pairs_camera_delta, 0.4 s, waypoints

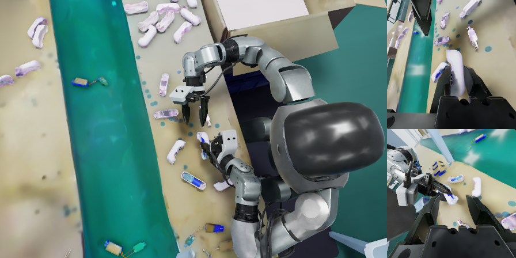R 4 -22 751, 1 97 24, -81 -13 58, 50. L 41 46 795, -50 -45 74, 84 -7 53, 22. Camera 864, 0 -22 -98

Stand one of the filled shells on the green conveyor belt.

R: position x=-1 y=-1 z=-1 rotation rx=+0.0 ry=-0.2 rz=+0.2 grip=-1 | L: position x=-17 y=-4 z=-18 rotation rx=-3.1 ry=-9.9 rz=+17.4 grip=-22
